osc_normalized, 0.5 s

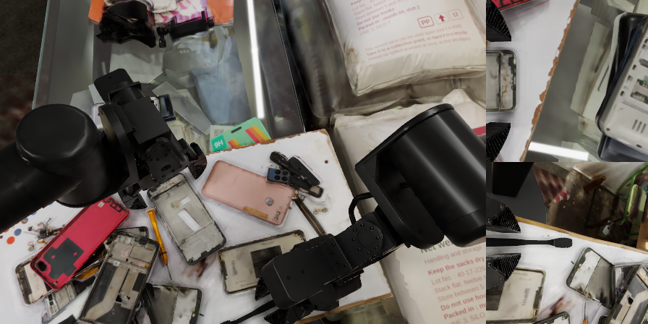R 185 -56 18, 0 54 -84, 100 0 0, 25. L 437 17 3, 7 1 -100, 13 -99 0, 95. Camera 148 6 621, 41 -19 -89, -43 -90 0

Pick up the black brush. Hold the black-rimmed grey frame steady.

[0.002, -0.004, -0.007, -0.001, 0.003, 0.003, 1.00, -0.002, 0.005, 0.012, 0.000, 0.000, 0.011, -0.21]
